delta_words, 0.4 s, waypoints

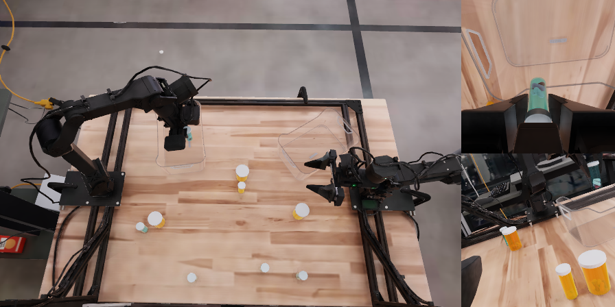R 230 843 299, -100 5 8, 9 32 94, 80. L -152 865 456, 25 97 -1, 0 1 100, 23. Camera 1034, 0 92 40, 100 0 0

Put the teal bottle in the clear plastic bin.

L left 39 down 86 away 35 tipaway 0 close 23
